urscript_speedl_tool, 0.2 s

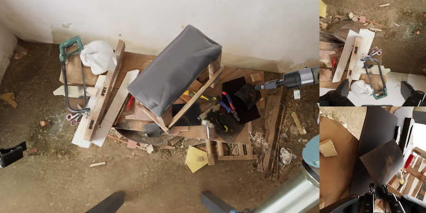R 487 898 346, -84 54 -4, -47 -77 -43, 14. L -437 560 40, 1 90 44, -100 1 1, 87. Camera 977, 0 96 27, 100 0 0

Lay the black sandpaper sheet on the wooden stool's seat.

speedl(in_tool([-0.040, 0.068, -0.007, 0.11, -0.03, 0.08]), a=5) # right
rq_move(255) # right
speedl(in_tool([0.000, 0.000, 0.000, 0.00, 0.00, 0.00]), a=5) # left
rq_move(1) # left
